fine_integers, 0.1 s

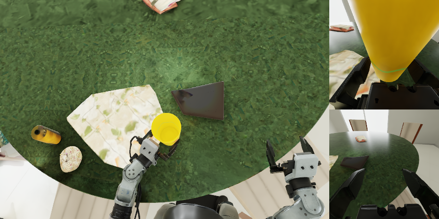R 308 -203 160, 93 27 -26, 27 -96 -2, 82. L 290 132 60, 86 -48 -19, -48 -88 1, 74. Camera 145 24 866, 27 16 -95, 19 -97 -11
30797,-20346,15954,-23423,-3137,-17828,8180,29041,13244,6018,21329,-5420,17592,7416

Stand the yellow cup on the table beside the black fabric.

30797,-20351,15955,-23426,-3127,-17844,8180,28093,11395,6011,21109,-5605,17473,5996
